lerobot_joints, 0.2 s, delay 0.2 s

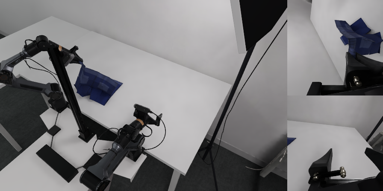R joints 0 1 1 2 20 -6, 179 -289 144, 94 2 -33, 5 -99 11, 100. L joints -32 40 -57 1 67 96, 165 205 291, 60 -35 -72, -56 47 -68, 12. Camera -423 -622 1002, 58 37 -73, 55 -83 1
{"right_j1.pos": 0.3, "right_j2.pos": 0.8, "right_j3.pos": 0.7, "right_j4.pos": 2.3, "right_j5.pos": 20.4, "right_j6.pos": -6.1, "right_grip.pos": 100, "left_j1.pos": -31.8, "left_j2.pos": 39.6, "left_j3.pos": -56.9, "left_j4.pos": 1.2, "left_j5.pos": 67.2, "left_j6.pos": 95.8, "left_grip.pos": 12}

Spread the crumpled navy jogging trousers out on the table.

{"right_j1.pos": 0.3, "right_j2.pos": 0.8, "right_j3.pos": 0.7, "right_j4.pos": 2.3, "right_j5.pos": 20.4, "right_j6.pos": -6.1, "right_grip.pos": 100, "left_j1.pos": -49.2, "left_j2.pos": 40.1, "left_j3.pos": -46.8, "left_j4.pos": 10.9, "left_j5.pos": 66.6, "left_j6.pos": 72.1, "left_grip.pos": 0}
